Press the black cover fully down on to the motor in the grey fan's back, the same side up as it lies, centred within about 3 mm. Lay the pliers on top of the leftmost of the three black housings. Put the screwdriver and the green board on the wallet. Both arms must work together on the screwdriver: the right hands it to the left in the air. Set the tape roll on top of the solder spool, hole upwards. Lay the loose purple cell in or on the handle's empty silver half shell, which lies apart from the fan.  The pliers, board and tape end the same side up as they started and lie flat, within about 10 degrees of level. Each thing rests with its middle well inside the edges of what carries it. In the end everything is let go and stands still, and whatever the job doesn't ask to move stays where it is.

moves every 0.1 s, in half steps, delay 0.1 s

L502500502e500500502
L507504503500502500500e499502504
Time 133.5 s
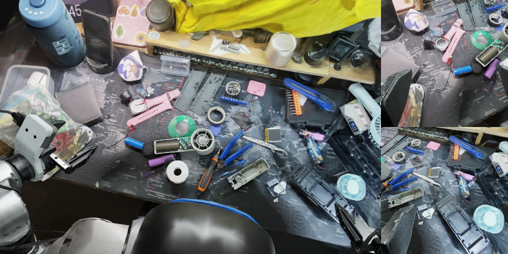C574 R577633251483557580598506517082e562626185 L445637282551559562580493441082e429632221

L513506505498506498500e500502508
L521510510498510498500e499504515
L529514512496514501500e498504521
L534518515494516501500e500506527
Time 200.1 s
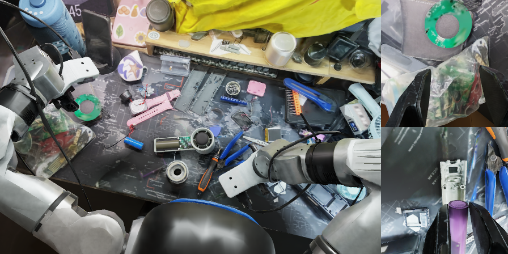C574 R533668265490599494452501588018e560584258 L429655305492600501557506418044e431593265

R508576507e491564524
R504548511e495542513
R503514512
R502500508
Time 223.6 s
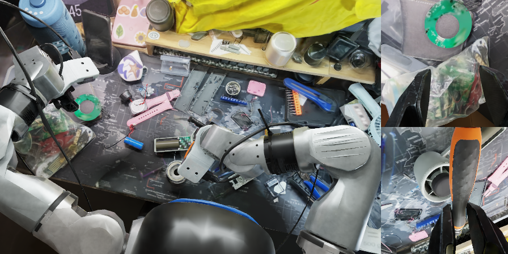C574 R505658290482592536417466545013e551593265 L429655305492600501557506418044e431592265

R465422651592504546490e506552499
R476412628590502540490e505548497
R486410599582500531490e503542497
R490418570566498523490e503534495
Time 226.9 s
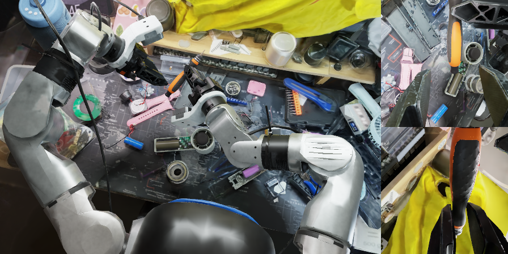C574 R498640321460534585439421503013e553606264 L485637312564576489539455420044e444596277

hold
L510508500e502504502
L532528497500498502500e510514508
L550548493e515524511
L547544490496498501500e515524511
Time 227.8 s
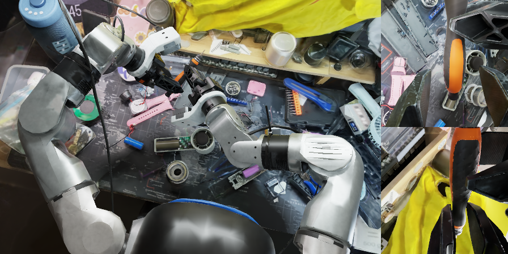C574 R498640321460534585439421503013e553606264 L493644311564576488540454420044e447599279

hold
L498502500500500500460
L498500500500500500460
L498500500502500500471
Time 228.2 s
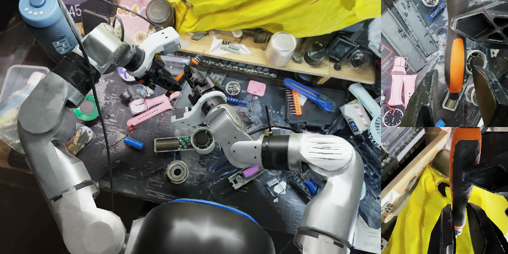C574 R498640321460534585439421503013e553606264 L493645311564576488540454421025e446599279

L500500500500500500482
L500500500500500500483
L500500502500500500483
hold
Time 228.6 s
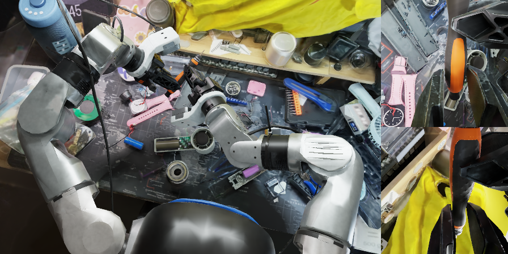C574 R498640321460533585439421502013e553606264 L493645311564576489540454421019e446599279

hold
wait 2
R500500500500500500526
R500500500500500500526
R500500500500500500520
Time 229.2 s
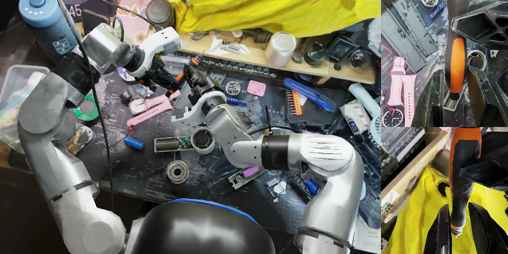C574 R498640321460534585439421503026e553606264 L493645311564576488540454421019e446600279

hold
hold
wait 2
R504496491
R507494484
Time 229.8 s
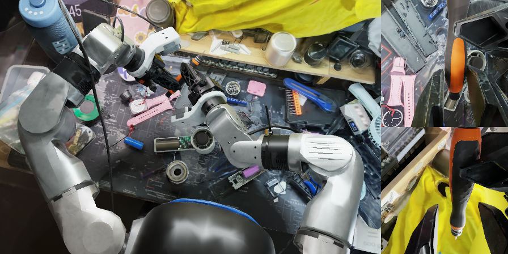C574 R499639321460533586439421503037e553606264 L493645311564576488540454421019e446600279

R510494478
R505496476
R506496478
R504498481
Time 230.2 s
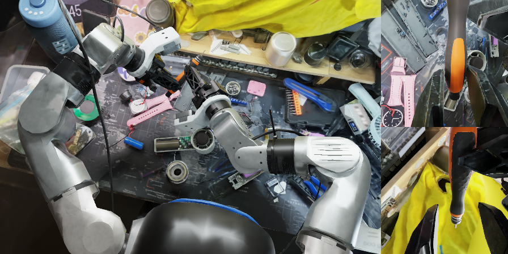C574 R501638318461533586440420503037e555605263 L493645311564576488540454421019e446599279

R503498483
R503498485
R503498485
R503498485
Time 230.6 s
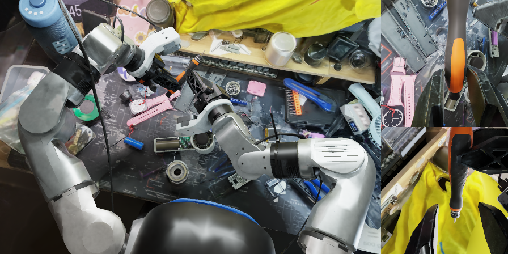C574 R501637316461533586440420503037e556604263 L493645311564576488540454421019e446599279

R503498487
R503500487
R503500487
R501500487
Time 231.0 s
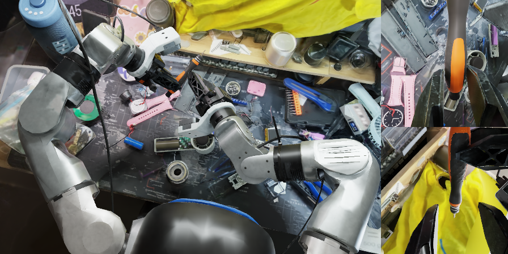C574 R502636314461533586440420503037e558604262 L493645311564576488540454421019e446599279

R501500487
R503500487
R503498487
R503498487
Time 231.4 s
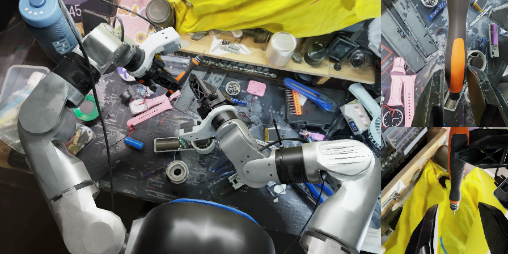C574 R503636312461533586440420503037e558603262 L493645311564576488540454421019e446599279

R501500487
R501500487
R502502489
R501502494
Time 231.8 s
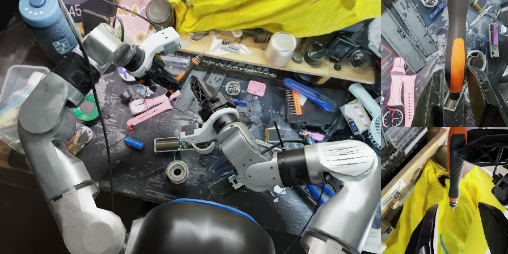C574 R504635311461533586440420503037e559603262 L493645311564576488540454421019e446599279

R499504496
R499504496
R499504496
R499504496
R500502498
R500502498
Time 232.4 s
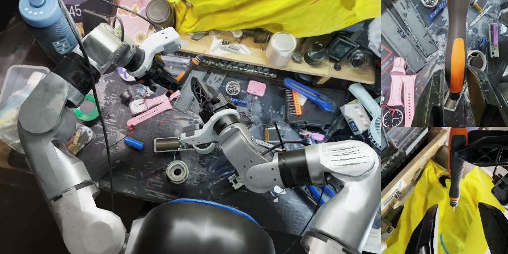C574 R504635310461533586439421503037e559603262 L493645311564576488540454421019e446599279

hold
L472518512506496511490e493500497
L398564540521486539490e481504490
L295608564535480576490e465508481
L208626558541484606490e455510473
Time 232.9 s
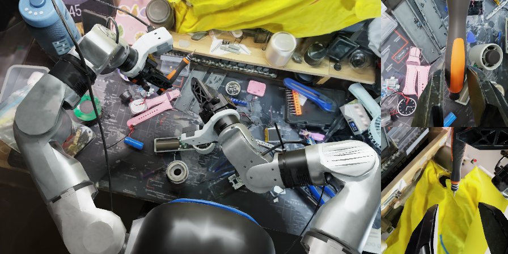C574 R504636310461533586439421503037e559602262 L483650315554584497549466420019e444600278

L282584532527492578490e469506480
L280560506517504580490e471506478
L279542488511508581490e473506477
L294528483508510574490e473506477
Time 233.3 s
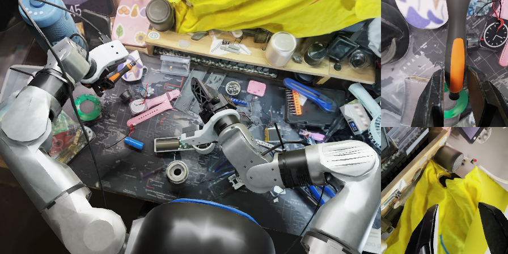C574 R504636310461533586439421503037e559602262 L444665321508599514559506419019e439601274

L384512484501506543490e485502487
L455508491498504519490
L480506492498500509490
L484504493
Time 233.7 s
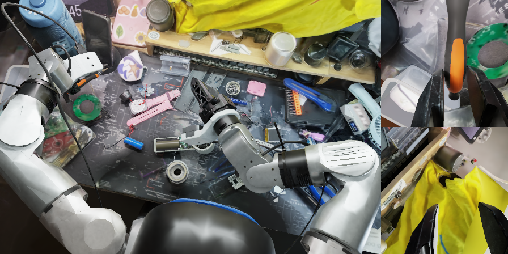C574 R504636310461533586439421503037e559602262 L425667319486598517552522418019e436601272

L487504495
L488504492
L491504494
L493504495
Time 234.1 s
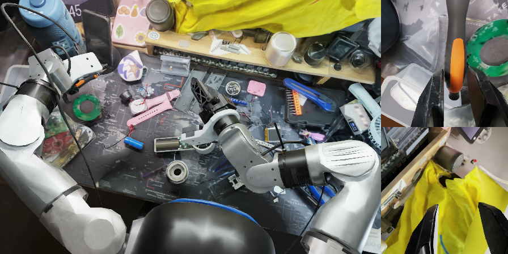C574 R504636310461533586439421503037e559603262 L425667319485597517552522417019e436601272

L495502497
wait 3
L498504500e500504502
L492512500497502497490e505512505
L486524501493502495490e510522508
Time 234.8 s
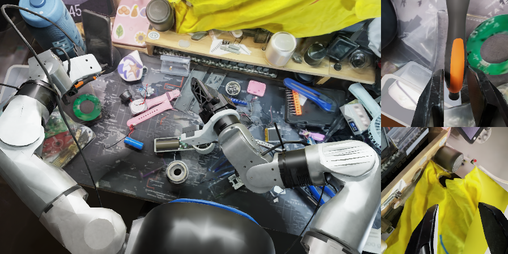C574 R504636310461533586439421503037e559603262 L423668318484597516552522417019e436602272

L486528501492506493490e515530511
L483528497493506495490e512530510
L485514499497504497490e508520507
L496508501e507512505
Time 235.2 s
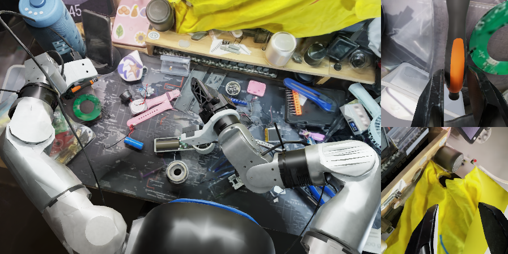C574 R504636310461533586439421503037e559603262 L420673317486598511550517415019e437606273

hold
L504502499
L504502499
L504502499
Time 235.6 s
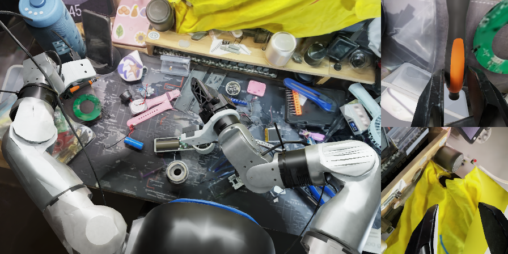C574 R504636310461533586439421503037e559603262 L419673318486598511549517415019e438607273

hold
L502504500
L502506500
L500508500
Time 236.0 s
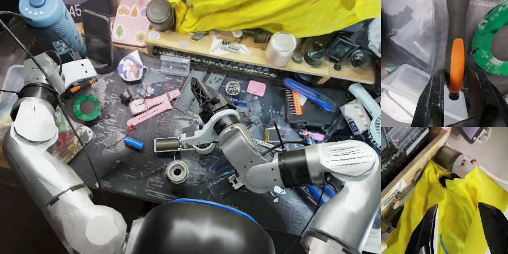C574 R504636310461533586439421503037e559603262 L420673318487599511550516415019e438607273

L500510500
L500510502
L500508502
L498506502
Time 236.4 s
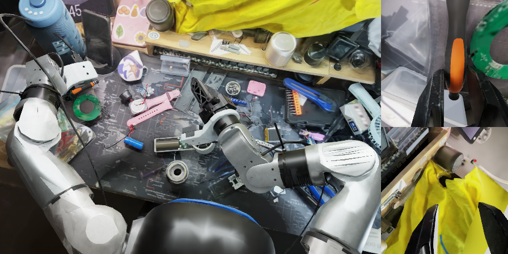C574 R504636310461533586439421503037e559603262 L420675317487599510550516415019e439608274

hold
hold
L500500500
hold
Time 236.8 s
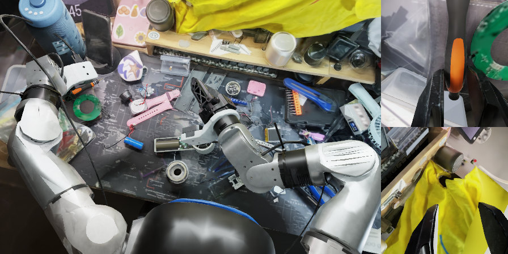C574 R504636310461533586439421503037e559603262 L420676317487599511550516415019e439609274

hold
hold
L500500500500500498514
L500500500498500500510
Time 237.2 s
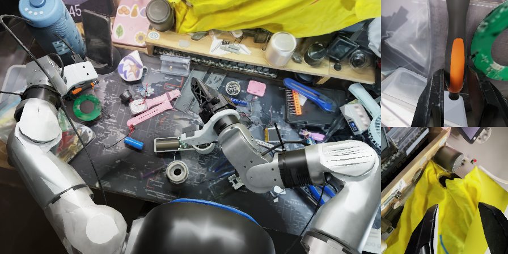C574 R504636310461533586439421503037e559603262 L420676317487599511550516415020e439609274

L500500500498500500507
hold
hold
hold
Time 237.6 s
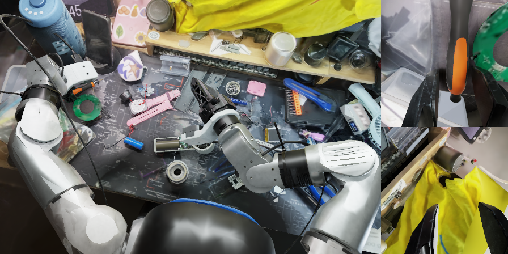C574 R504636310461533586439421503037e559603262 L420676318487598511550517415028e439608274

L500454498
L500410498
L497380495
L497384488
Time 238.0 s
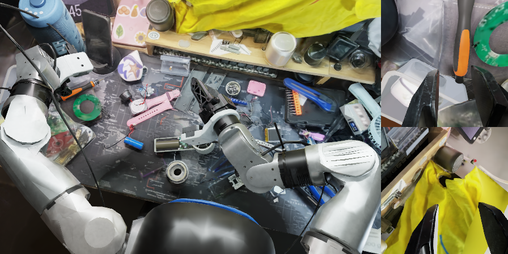C574 R504636310461533586439421503037e559603262 L420665319488598513550517415028e437602272

L496430489
L496474491
L499500494
hold
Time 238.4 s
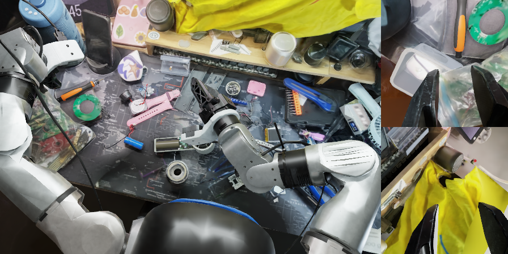C574 R504636310461533586439421503037e559603262 L420653317488599511550515415028e435595270

hold
hold
hold
hold
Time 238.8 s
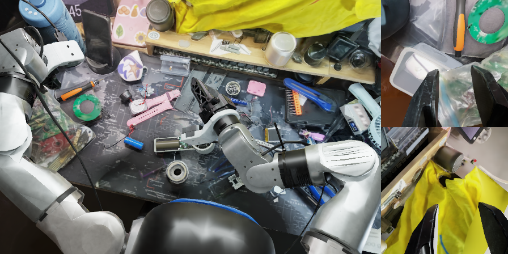C574 R504636310461533586439421503037e559603262 L420653317487599510550515415028e435595270

hold
hold
hold
hold
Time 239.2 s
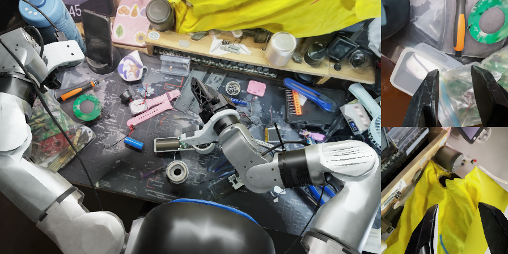C574 R504636310461533586439421503037e559603262 L420653317487599510550515415028e435595270

hold
hold
hold
hold
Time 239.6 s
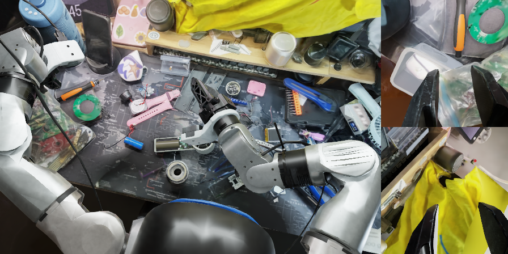C574 R504636310461533586439421503037e559603262 L420653317487599510550515415028e435595270

done
